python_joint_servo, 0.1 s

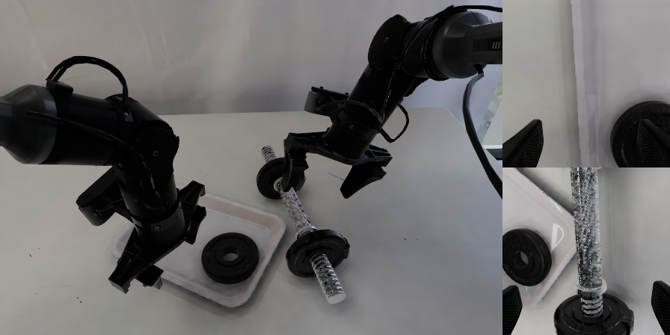R joints 12 114 -87 26 67 -9, 385 -134 124, 4 35 -94, 20 -92 -34, 100. L joints -46 104 -69 7 54 -111, 290 86 78, 17 7 -98, 87 -47 12, 70. Camera -10 -43 462, 79 2 -61, 0 -100 -4
right.servo_j([0.203, 1.996, -1.522, 0.455, 1.168, -0.150])
right.gripper.move(0.100)
left.servo_j([-0.807, 1.816, -1.209, 0.127, 0.941, -1.937])
left.gripper.move(0.070)

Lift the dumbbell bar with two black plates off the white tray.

right.servo_j([0.209, 2.010, -1.514, 0.459, 1.148, -0.161])
right.gripper.move(0.086)
left.servo_j([-0.809, 1.824, -1.202, 0.129, 0.925, -1.935])
left.gripper.move(0.062)
